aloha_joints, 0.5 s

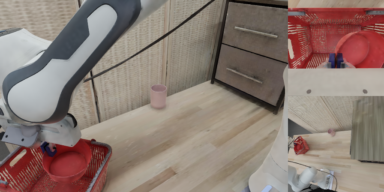R joints 49 25 6 -110 -3 133 -30, 362 509 181, -1 -1 -100, -75 -66 1, 3. Camera -72 490 566, 72 -45 -53, -54 -84 -2
[0.853, 0.429, 0.106, -1.912, -0.049, 2.327, -0.519, 0.03]

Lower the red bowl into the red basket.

[0.851, 0.611, 0.103, -1.917, -0.085, 2.519, -0.497, 0.00]
